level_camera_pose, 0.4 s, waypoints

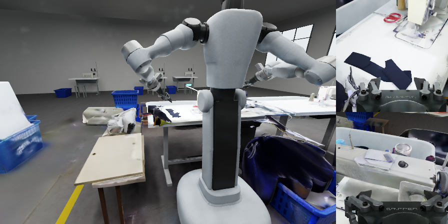R 621 179 1223, -35 59 73, 90 -2 44, 102. L 3 262 1124, 50 70 52, 69 4 -72, 68. Camera 413, 0 30 95, 100 0 0
R655545556465559573590498544102 L501566531550570552569504428068

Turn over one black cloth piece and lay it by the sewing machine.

L507580534559578521530503405038
